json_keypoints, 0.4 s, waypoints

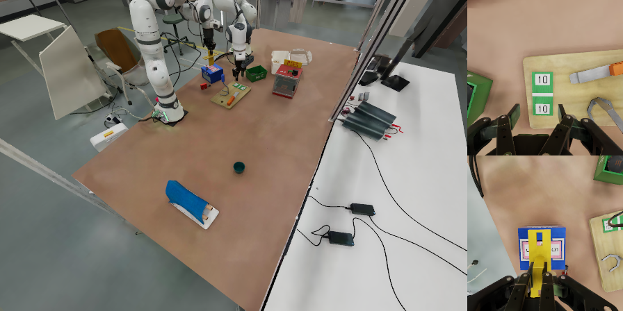R -32 23 211, 1 0 -100, 95 -32 1, 17. L 242 -3 93, 0 1 -100, -15 -99 -1, 66. Camera 882 -1151 891, -31 49 -81, 86 51 -2
{"right": {"points": [-32.3, 23.4, 331.0, -48.9, 29.0, 210.9, -14.3, 17.2, 211.1]}, "left": {"points": [242.3, -4.1, 213.5, 235.8, -45.3, 93.0, 248.9, 39.6, 93.9]}}

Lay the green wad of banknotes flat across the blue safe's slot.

{"right": {"points": [-32.1, 23.2, 295.9, -42.2, 25.5, 175.9, -22.8, 19.1, 175.9]}, "left": {"points": [245.0, -6.8, 151.3, 237.9, -48.8, 31.2, 251.0, 36.0, 31.4]}}
